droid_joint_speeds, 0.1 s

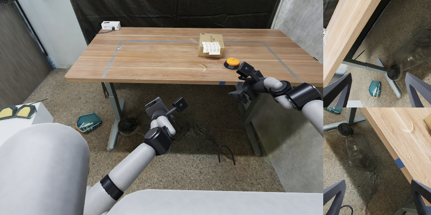R joints -3 51 -1 -116 4 23 -41, 607 -244 79, 68 45 -58, 72 -55 42, 87. L joints 7 27 -39 -127 -39 53 0, 532 70 19, 91 -4 -41, -35 -58 -73, 72. Torso joints 640. Base. Camera 68 59 507, 69 2 -72, 2 -100 0

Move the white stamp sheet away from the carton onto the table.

[-0.28, 0.00, -0.08, 0.23, -0.08, -0.33, -0.28, 0.09, -0.25, 0.04, -0.45, -0.07, -0.18, 0.14, -0.11, 0.24, 0.000, 0.000, 0.000, 0.00]
